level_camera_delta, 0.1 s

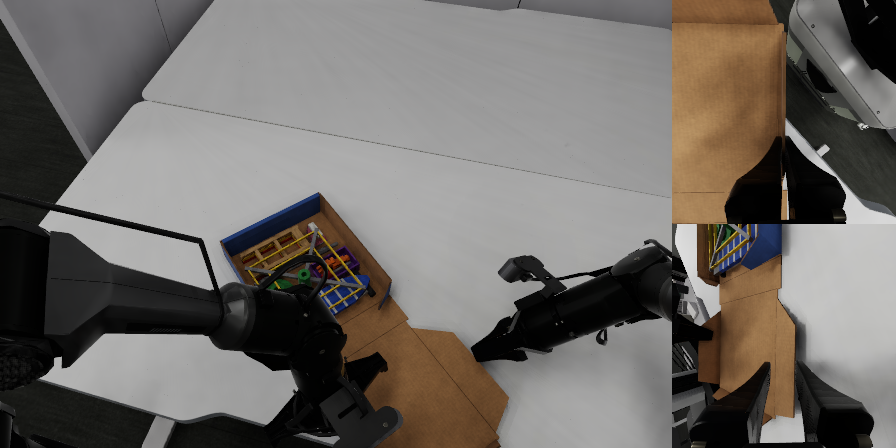R 209 636 251, -65 76 -5, 67 60 45, 27. L 0 653 156, 13 98 -17, -84 2 -55, 2. Camera 689, 0 81 59, 100 0 0

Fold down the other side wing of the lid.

R501506498497499506501 L500500500500500500498
